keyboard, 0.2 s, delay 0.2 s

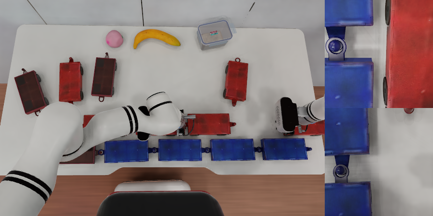R 449 820 158, 0 100 0, 1 0 100, 21. L 99 820 157, 26 96 9, -3 -8 100, 21. Camera 858, 3 97 26, 100 -3 0

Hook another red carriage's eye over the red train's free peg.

R> a1 x21 L> f1 x21
